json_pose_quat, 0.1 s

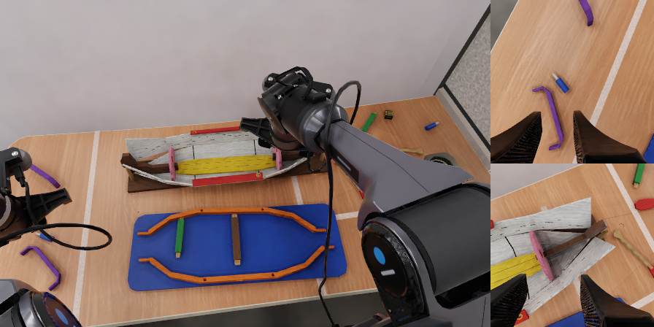R 352 -126 128, 37 -19 -91, -42 -91 2, 47. L 243 336 122, 28 21 -94, 43 -90 -7, 28. Camera -31 6 646, 56 -7 -83, -12 -99 0
{"right": {"position": [0.352, -0.126, 0.128], "rotation": [0.056, 0.954, -0.210, 0.205], "gripper": 0.047}, "left": {"position": [0.243, 0.336, 0.122], "rotation": [0.074, -0.961, -0.213, -0.161], "gripper": 0.028}}

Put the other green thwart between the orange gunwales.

{"right": {"position": [0.388, -0.194, 0.137], "rotation": [0.064, 0.941, -0.247, 0.224], "gripper": 0.049}, "left": {"rotation": [0.075, -0.961, -0.213, -0.160]}}
